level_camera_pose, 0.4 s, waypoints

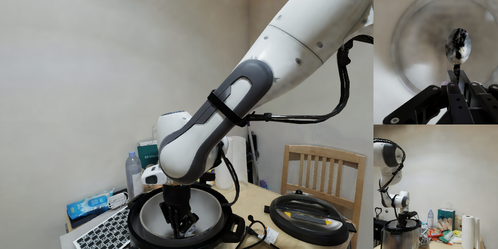R -41 389 454, -1 100 -2, 73 -1 -69, 10. Camera 535, -1 16 99, 100 5 0
R490597363499600498573499431010

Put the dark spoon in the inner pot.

R489609365500600500573500431000
